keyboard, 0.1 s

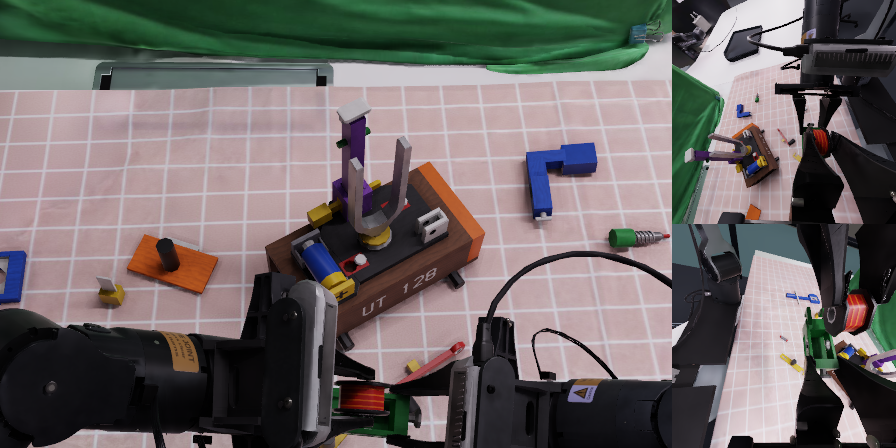R 53 641 198, -78 58 22, 9 -24 97, 32. L 11 571 191, 77 62 14, -5 29 -96, 21. Camera 861, 0 87 49, 100 0 0

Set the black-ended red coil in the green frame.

R> x32 L> d1 f2 s1 e1 x21
